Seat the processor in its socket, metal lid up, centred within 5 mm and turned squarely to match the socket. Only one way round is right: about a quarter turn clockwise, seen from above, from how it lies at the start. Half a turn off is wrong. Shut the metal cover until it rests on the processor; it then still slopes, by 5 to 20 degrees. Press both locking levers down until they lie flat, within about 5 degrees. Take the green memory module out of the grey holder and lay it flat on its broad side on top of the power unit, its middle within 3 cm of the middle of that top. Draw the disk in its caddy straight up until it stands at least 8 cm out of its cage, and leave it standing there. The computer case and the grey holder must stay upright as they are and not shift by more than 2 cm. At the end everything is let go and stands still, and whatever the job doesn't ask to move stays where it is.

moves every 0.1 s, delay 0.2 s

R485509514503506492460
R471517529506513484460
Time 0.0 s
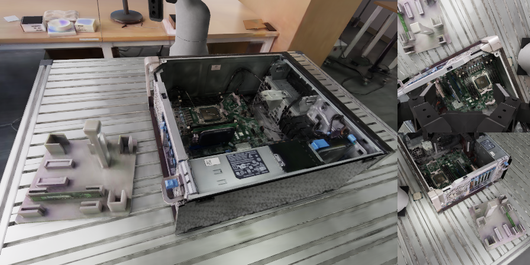C548 R490537350501600502518497598085e511457466

R457525542508518477460
R452531549509521473460
R453534549510521472460
R457535548510521471460
R464537543512522473460
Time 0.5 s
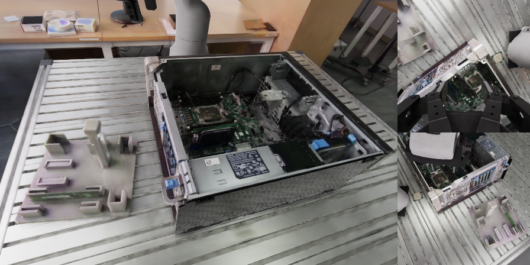C548 R475543364525597507536484592042e510456464

R468539540514523474469
R476540533517523477479
R481540529519523479489
R488542524521524482500
R493544521523525484500
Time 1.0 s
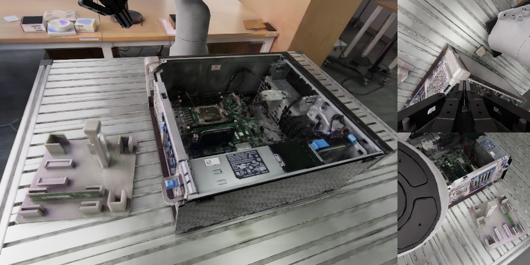C548 R464557380553584508553459574002e504451452

R500546519526526486500
R504549517527527488499
R508550516526525490499
R511550515525524491499
R520551517522521492499
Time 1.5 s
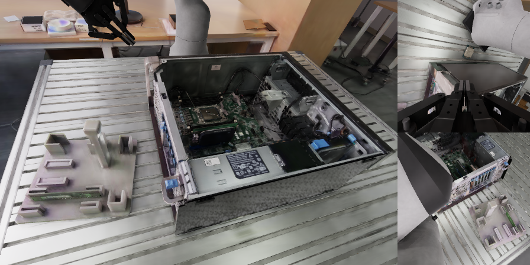C548 R464572387569572511563434541002e494449434

R529551519519520493499
R542549520515515495499
R552546521511511497499
R561541521507507498499
R567538519504505499499
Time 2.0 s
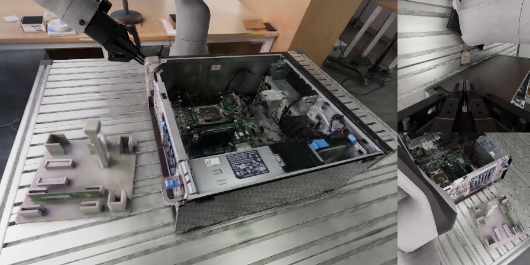C548 R474589394576564510563423513002e487450420

R562532516502503500499
R555528514
R546524513
R540522511
R527516509
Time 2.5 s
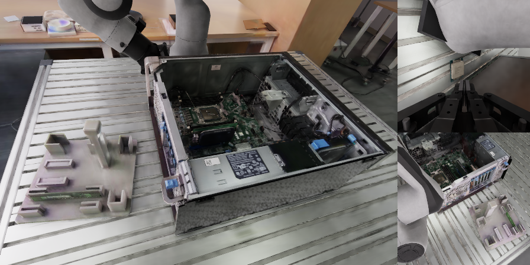C548 R495600399577563509562422507002e487450417

R517511507
R508508505
R504506503
R503505503
R504505503
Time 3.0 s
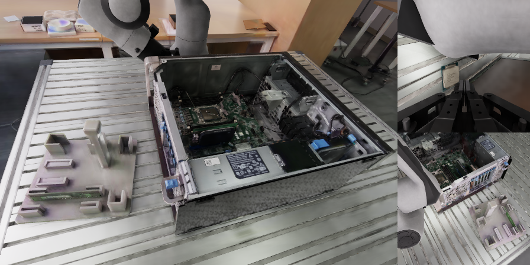C548 R501602401577563509563422507002e487450415

R504505503
R503504503
R502502502
hold
hold
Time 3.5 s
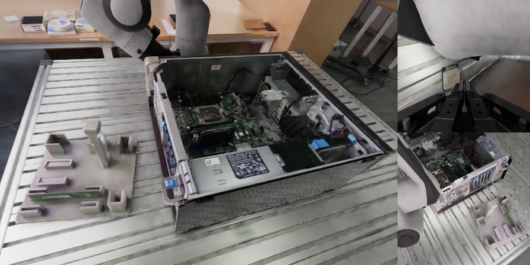C548 R502604402577563509563422508002e487451414

hold
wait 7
R508506499500501498499
R516512500500503497499
R517514503501502497499
R518517509502501497499
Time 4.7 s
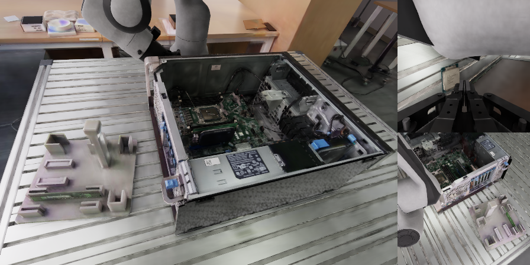C548 R503604400578562506562422507002e486452411

R516518510503500497499
R514517509503500497499
R512515509503500497499
R507512507502499498499
R503512505
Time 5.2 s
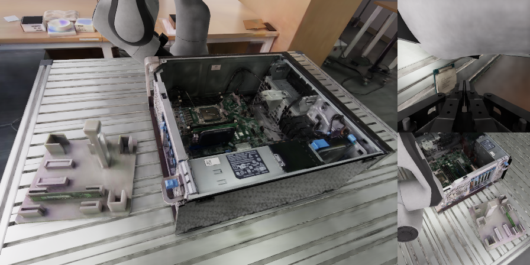C548 R510609401580560505560420505002e484454403

R501512503
R500511502
R500512503
R499513503
R499512503
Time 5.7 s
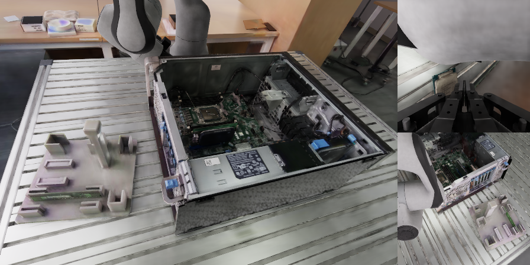C548 R511611401580560505559420505002e483457397

R499509503
R498507503
R498505502
R498505502
R498505502
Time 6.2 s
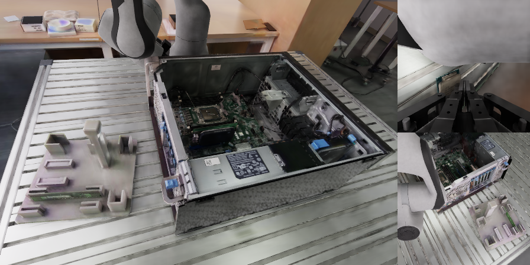C548 R511613402580559506559420505002e482459394

R498505502
R498505502
R498505502
R498505502
R498505502
R498505502
R498505502
R498505502
R495503501
R491501500
R484501498
R477500496
R470500495
R467501495
R464501495503501498499
R461501495503501498499
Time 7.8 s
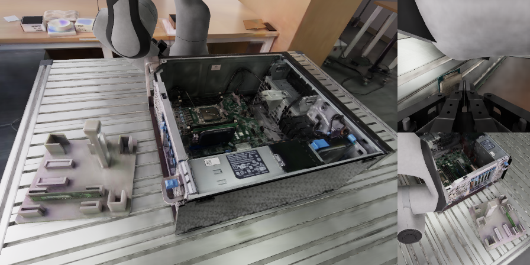C548 R506613399580560505560420507002e481459394

R458501495504501498499
R456501496504501498499
R455501496504500498499
R455501497504500498499
R456501497504500498499
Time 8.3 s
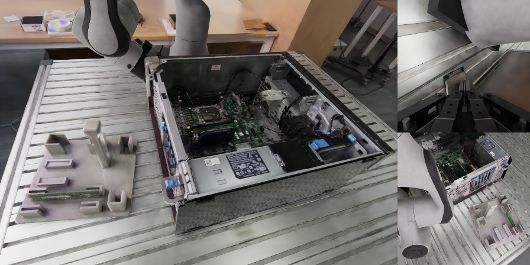C548 R493613395580560504560420507001e477461393

R456501498505500499499
R456501498505500499499
R456501499505500498499
R455501499505499498499
R455501500505499498499
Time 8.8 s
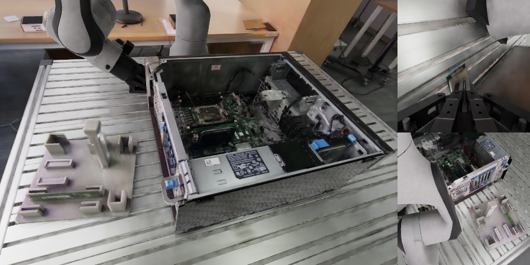C548 R479613390580560503560420507002e473464391

R455501500505499498499
R455501500505500498499
R455501500505500498499
R455501501505499498499
R455501501505499498499
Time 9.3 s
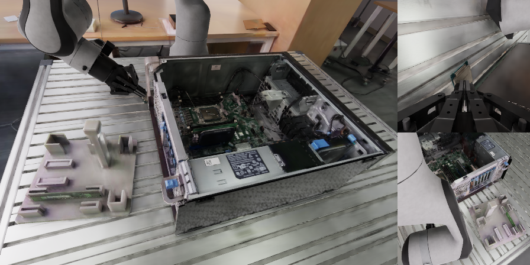C548 R464613386580560503560420508002e468468389

R455501501506499498499
R455501501506499499499
R455501502506499499499
R455501502506499499499
R455502502506499498499
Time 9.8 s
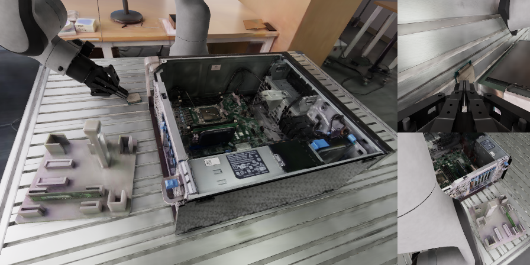C548 R452613382580560503560420508002e463473387

R466502505506499498499
R470501506506499498499
R474499506506499497499
R480496507506500497499
R486481508506500497499
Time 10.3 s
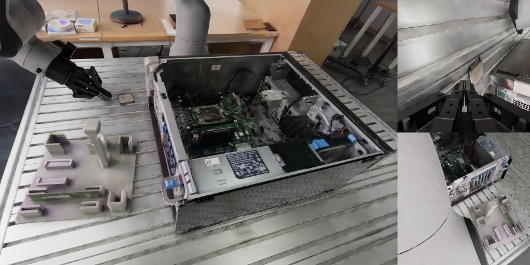C548 R440614379579561503560421508002e459477385

R491467510505500498499
R494468510505500498499
R495472510505500499499
R496478510505500499499
R497483512505500499499
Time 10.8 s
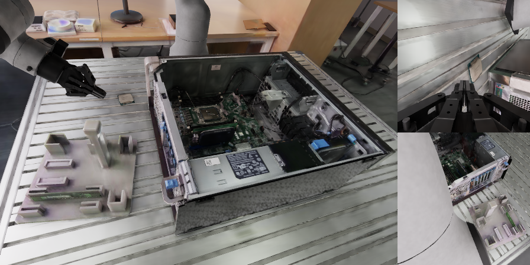C548 R437610378580559504559420508002e458478385

R498486512505500499499
R498487512505500499499
R498489510504501499499
R498491506
R499495503
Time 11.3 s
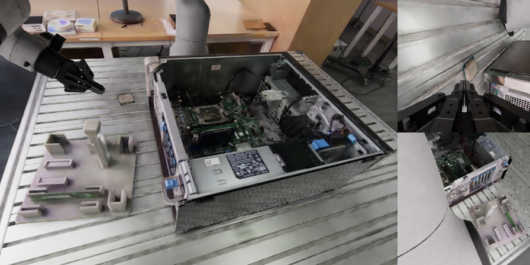C548 R437607381581559506558419505002e459476386

hold
hold
R502502500
R502502500
R502502500
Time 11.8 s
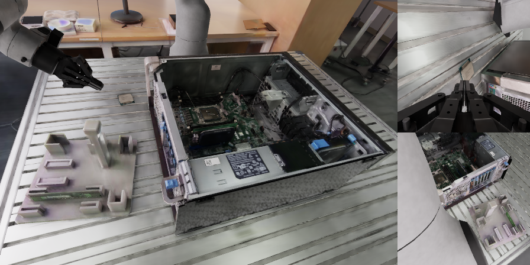C548 R437606382581558506558419503002e459475387

R502502500
R501502499
R501502499
R500502499
R500502499
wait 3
R514502501499497501499
R529503502499495501499
R536503503499494501499
R543501503499493501499
R542499504498492502499
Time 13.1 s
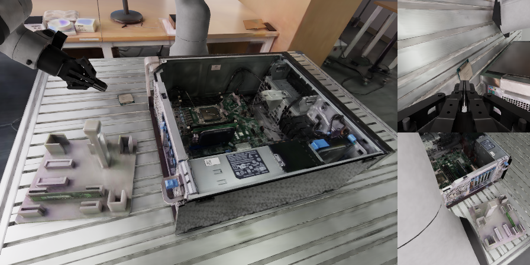C548 R444607382582557509557418504002e461474387

R538497504498493502499
R530496504498494502499
R522500503497496502499
R515505503497497502499
R511508503498497502499
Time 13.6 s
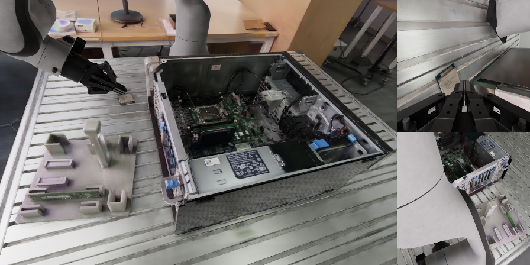C548 R455608382581557514556418508002e466471387

R508509502498498502499
R505509501498498502499
R502510500498498501499
R501509499
R500511499
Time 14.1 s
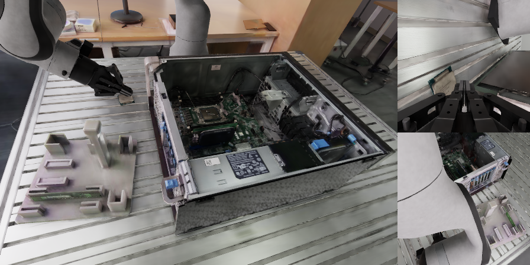C548 R458610383580558516557418509002e467470386

R499513499
R499512499
R498510499
R498508498
R497507497
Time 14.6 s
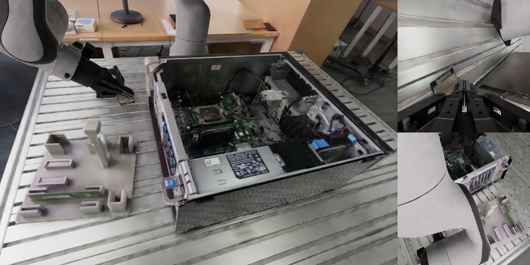C548 R459612384580558517557418509002e466471386

R497506496497501501499
R497506496497501501499
R498505496
R498504498
R498504498
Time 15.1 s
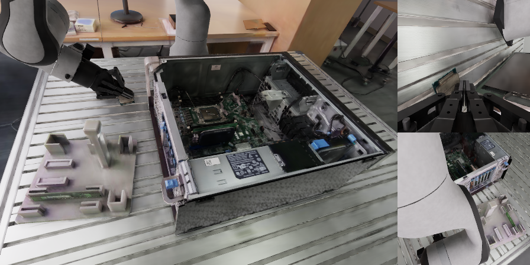C548 R459613383580558516557419511002e466472385

R498504499
R498504500
R498504500
R498504500
R498504500
R498504500
R498504500
R498504500
R495502499
R491501499
R485501497
R479501496
R472501495
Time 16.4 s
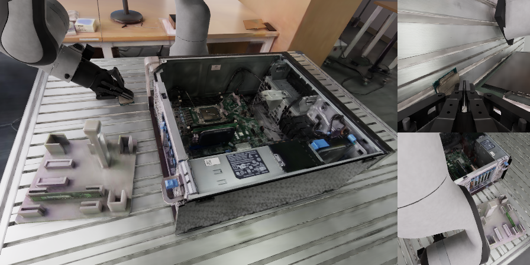C548 R457613382579559515558419512002e465472385

R467501495
R467501496
R470501498
R478487501
R486473503502498499499
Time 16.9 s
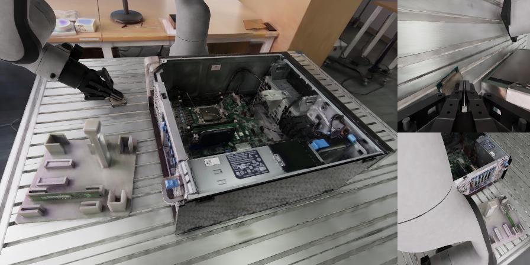C548 R449613379579560513559420512002e463474385

R492473505502498499499
R496475506502498498499
R499479506503498499499
R501483507503498499499
R501484507503498499499
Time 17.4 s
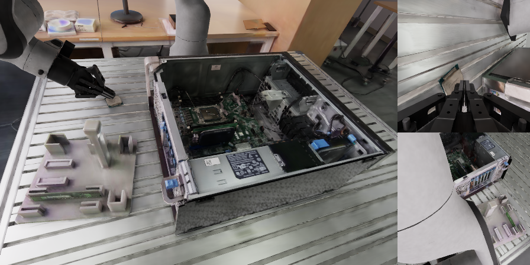C548 R445610378579560512559420512002e462474385

R501484507503498499499
R501486505503499499499
R500490503
R501494501
R502499501
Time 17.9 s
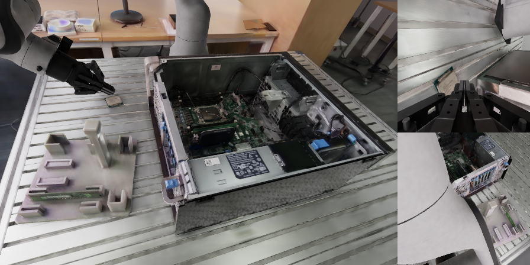C548 R445606380580559515557419511002e463473386

R502501501
R502502501
R502502501
R502502500
R501502500
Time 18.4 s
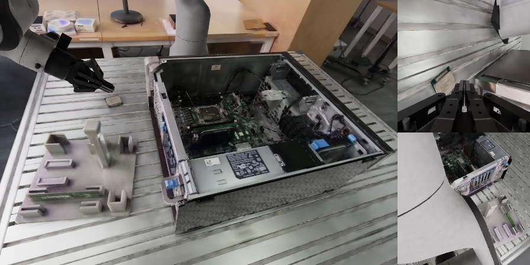C548 R445606380580558515557419511002e464472387

R500502500
R499502500
R499502500
R499502500
R499502499493489502540
R499502499486477504540
